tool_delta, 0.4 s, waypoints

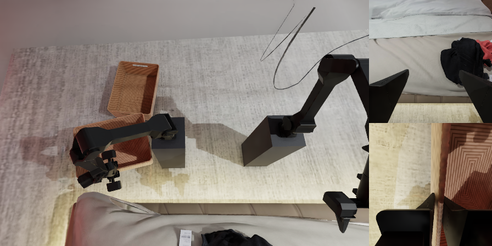R -342 1098 176, -3 99 15, -24 -16 96, 3. L 430 587 -44, -2 64 -77, -100 -1 1, 86. Camera 1341, 0 93 36, 100 0 0

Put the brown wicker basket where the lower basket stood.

R499483601500500499497 L500500500500500500500
